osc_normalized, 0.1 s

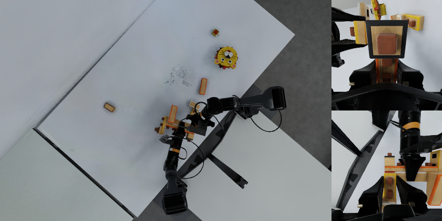R 152 -20 144, -6 49 -87, 89 42 17, 31. L 211 20 114, 43 -88 -21, 10 28 -96, 31. Camera 284 52 1340, 3 -3 -100, -75 -66 0

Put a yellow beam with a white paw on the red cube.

[0.000, 0.001, -0.007, -0.005, 0.005, -0.001, 1.00, 0.002, 0.004, -0.012, 0.012, 0.013, 0.012, 1.00]
